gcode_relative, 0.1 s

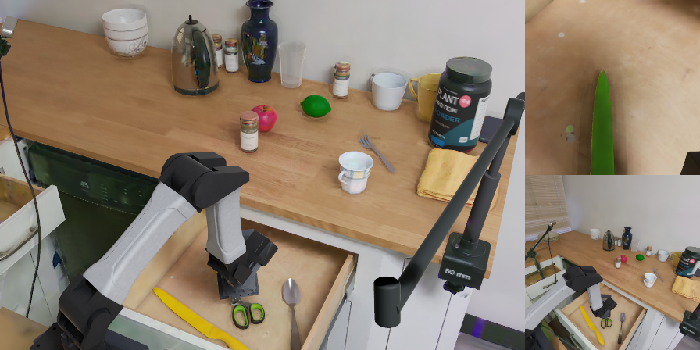R 407 -65 -176, 57 41 -71, 58 -81 0, 40. Camera -402 -511 842, 73 34 -59, 43 -90 0

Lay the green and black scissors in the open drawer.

G91 G1 X0.9 Y0.3 Z11.7 A0.0 B0.0 C0.0 S39.9
